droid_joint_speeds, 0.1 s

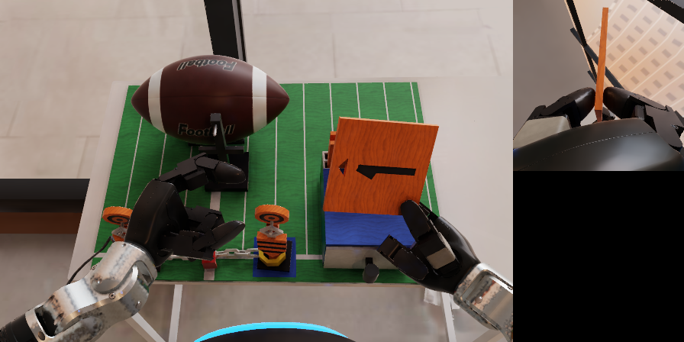R joints 2 -28 -19 -4 86 55 2, 281 -156 203, 36 59 72, 85 11 -51, 6, tips -11 80 125, -11 94 123, -48 44 59. L joints -25 67 -43 -35 -77 -1 29, 266 39 264, -2 -97 23, 100 -2 -2, 48, tips 12 58 125, 13 117 133, 47 44 55. Camera 3 -6 757, 52 3 -85, -3 -100 -5

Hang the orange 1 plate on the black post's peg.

[0.01, 0.50, 0.30, -0.24, -0.62, -0.68, 0.43, 1.00, 0.000, 0.000, 0.000, 0.000, 0.000, 0.000, 0.000, 0.000, 0.000, 0.00, 0.00, 0.00, 0.00, 0.00, 0.00, 0.00, 0.55, 0.000, 0.000, 0.000, 0.000, 0.000, 0.000, 0.000, 0.000, 0.000]
